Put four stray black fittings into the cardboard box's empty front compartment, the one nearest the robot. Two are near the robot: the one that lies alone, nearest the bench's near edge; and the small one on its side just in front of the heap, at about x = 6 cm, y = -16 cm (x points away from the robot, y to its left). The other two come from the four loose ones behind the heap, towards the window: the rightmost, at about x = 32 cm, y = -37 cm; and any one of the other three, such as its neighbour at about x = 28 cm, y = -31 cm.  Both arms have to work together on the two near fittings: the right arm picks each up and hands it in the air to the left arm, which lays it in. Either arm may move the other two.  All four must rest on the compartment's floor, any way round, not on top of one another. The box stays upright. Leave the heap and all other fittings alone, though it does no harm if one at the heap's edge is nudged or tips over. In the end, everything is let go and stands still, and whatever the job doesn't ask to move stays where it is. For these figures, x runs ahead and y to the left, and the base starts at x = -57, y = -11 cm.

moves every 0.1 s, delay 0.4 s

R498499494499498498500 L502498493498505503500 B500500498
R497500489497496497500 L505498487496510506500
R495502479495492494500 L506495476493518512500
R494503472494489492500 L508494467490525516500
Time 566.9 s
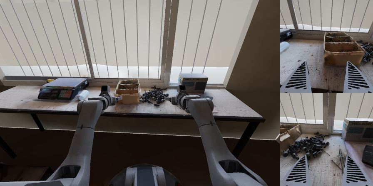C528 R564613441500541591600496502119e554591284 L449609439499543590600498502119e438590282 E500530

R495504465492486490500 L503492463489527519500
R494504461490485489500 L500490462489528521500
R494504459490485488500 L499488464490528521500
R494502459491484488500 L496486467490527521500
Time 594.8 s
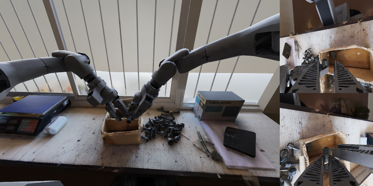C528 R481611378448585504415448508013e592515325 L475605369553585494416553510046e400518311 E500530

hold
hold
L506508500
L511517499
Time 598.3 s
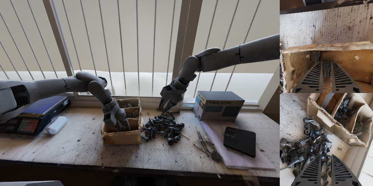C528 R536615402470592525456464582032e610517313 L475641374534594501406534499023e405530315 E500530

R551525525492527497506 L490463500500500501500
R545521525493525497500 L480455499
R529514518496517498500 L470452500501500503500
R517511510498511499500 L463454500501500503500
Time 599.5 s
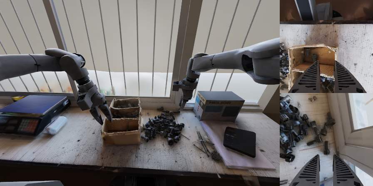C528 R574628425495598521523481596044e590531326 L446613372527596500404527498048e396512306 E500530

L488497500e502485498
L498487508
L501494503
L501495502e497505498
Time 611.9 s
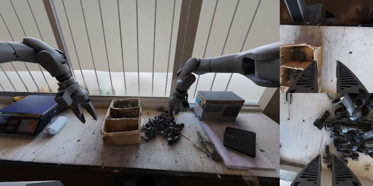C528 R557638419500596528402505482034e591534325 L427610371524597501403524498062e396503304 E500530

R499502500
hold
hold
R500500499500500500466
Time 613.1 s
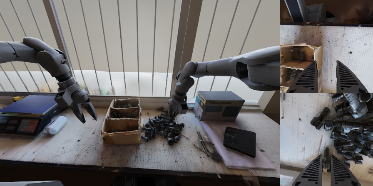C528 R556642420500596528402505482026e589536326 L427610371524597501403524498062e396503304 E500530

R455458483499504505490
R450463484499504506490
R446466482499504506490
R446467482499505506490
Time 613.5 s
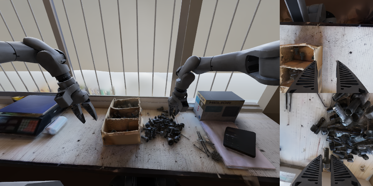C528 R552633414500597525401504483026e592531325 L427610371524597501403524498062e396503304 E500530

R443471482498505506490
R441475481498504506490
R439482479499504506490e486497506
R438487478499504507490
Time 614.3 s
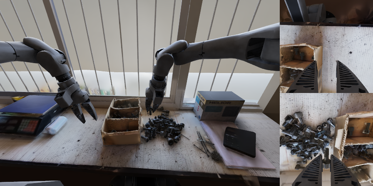C528 R509612395487597520401487497026e588523327 L427610371524597501403524498062e396503304 E500530

R440504475497504506488e470499507
R442501478498504506489
R457499485499503504490
R471501488499501503490
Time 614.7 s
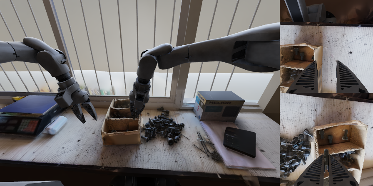C528 R486612385480596517402479504012e579524330 L427610371524597501403524498062e396503304 E500530

R484499495
R492498498
R495498500
R496498501
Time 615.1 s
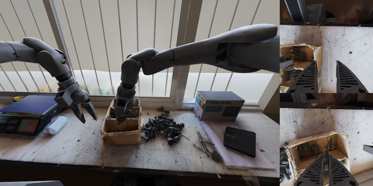C528 R468613377475596516404473510012e570525331 L427610371524597501403524498062e396503304 E500530

R496498501
R496498501
R497498500
R498499500
hold
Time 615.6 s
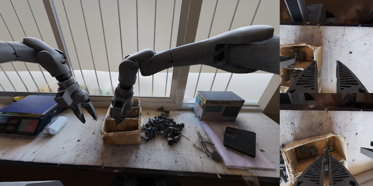C528 R466614376474595515404473510012e569525332 L427610371524597501403524498062e396503304 E500530

hold
hold
hold
R500512499495499501490
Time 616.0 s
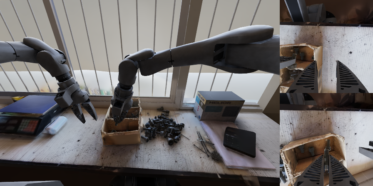C528 R465613376474595515405472510012e568526332 L427610371524597501403524498062e396503304 E500530

R500525499489497502490
R500542499490497501490
R500553498494498501490
R501548497497499500490
R502537497
R501525498
R502519499
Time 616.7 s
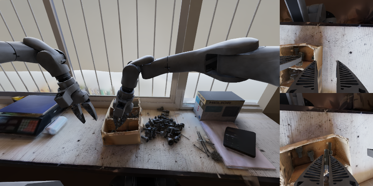C528 R464621376471596505405471511012e565532331 L427610371524597501403524498062e396503304 E500530

R502510500500499499514
R503504500500499499514
R503502501501500499512
R503502501
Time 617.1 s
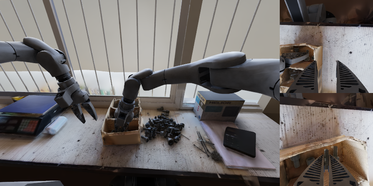C528 R464637375471596502405471511012e562541330 L427610371524597501403524498062e396503304 E500530

R503502502
R504501503
R503501502
R502500501
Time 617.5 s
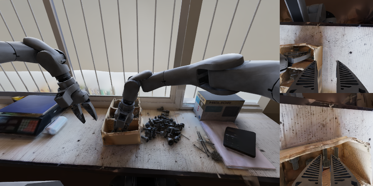C528 R464639375471596501405471510024e562542330 L427610371524597501403524498062e396503304 E500530

hold
hold
hold
R500489501
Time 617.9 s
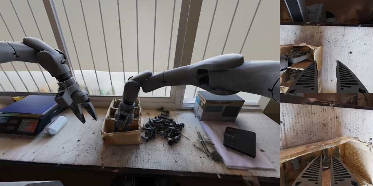C528 R464639375471596502405471510024e562542330 L427610371524597501403524498062e396503304 E500530

R500479501
R499461500
R499448500
R503442499500500500507
R508442497500500500507
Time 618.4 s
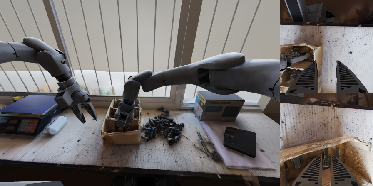C528 R465637375472596502405472510024e562540330 L427610371524597501403524498062e396503304 E500530

R518449492500500501540
R526456487501500501537
R525468489501500500534e529469494
R518477492500501500517e520472494
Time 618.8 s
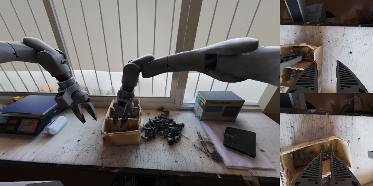C528 R466618374472596501404472510028e566531331 L427610371524597501403524498062e396503304 E500530

R508486498500500501509
R501493500
R499499498
R498499498
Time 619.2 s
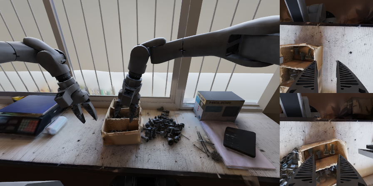C528 R475604370472596501404472510076e576520330 L427610371524597501403524498062e396503304 E500530

R499499498
hold
hold
hold
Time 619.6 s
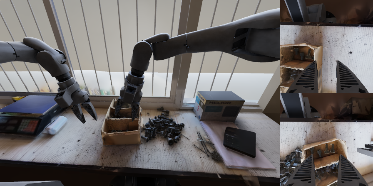C528 R476601370472596502405472510080e578517330 L427610371524597501403524498062e396503304 E500530

hold
hold
hold
hold
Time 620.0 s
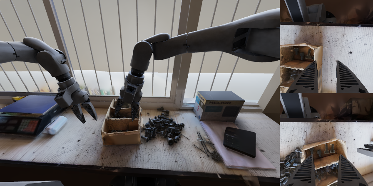C528 R476601370471596502405471510080e578517330 L427610371524597501403524498062e396503304 E500530

hold
hold
hold
hold
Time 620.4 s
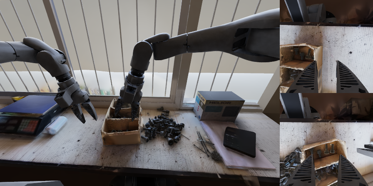C528 R476601369471596501405471510080e578517330 L427610371524597501403524498062e396503304 E500530

hold
hold
hold
hold
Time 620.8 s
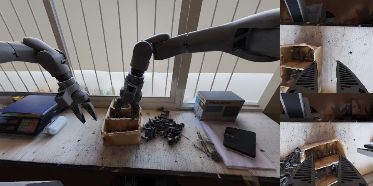C528 R476601369471596501405471510080e578517330 L427610371524597501403524498062e396503304 E500530

done
